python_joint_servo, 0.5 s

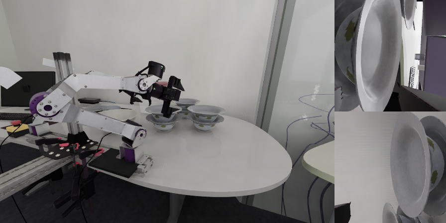R joints -25 31 25 -13 1 90, 242 -405 231, 85 -40 -35, -32 14 -94, 89. L joints -24 141 126 -47 65 -31, 428 -76 182, -18 -91 -37, -6 -37 93, 39. Camera -372 -583 348, 90 36 -27, 37 -93 0
right.servo_j([-0.433, 0.542, 0.438, -0.232, 0.012, 1.576])
right.gripper.move(0.089)
left.servo_j([-0.425, 2.462, 2.195, -0.825, 1.137, -0.533])
left.gripper.move(0.039)

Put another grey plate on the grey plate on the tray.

left.servo_j([-0.457, 2.568, 2.365, -0.905, 1.170, -0.498])
left.gripper.move(0.040)
